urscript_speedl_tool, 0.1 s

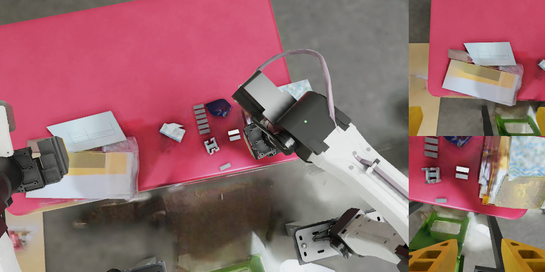R 122 780 155, -5 99 13, 91 -1 42, 37. L -290 648 95, -11 89 43, 97 0 24, 94. Camera 959, 0 98 19, 100 0 0

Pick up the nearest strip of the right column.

speedl(in_tool([-0.029, -0.183, 0.185, 0.01, -0.35, -0.18]), a=5) # right
rq_move(157) # right
speedl(in_tool([0.000, 0.000, 0.000, 0.00, 0.00, 0.00]), a=5) # left
rq_move(0) # left
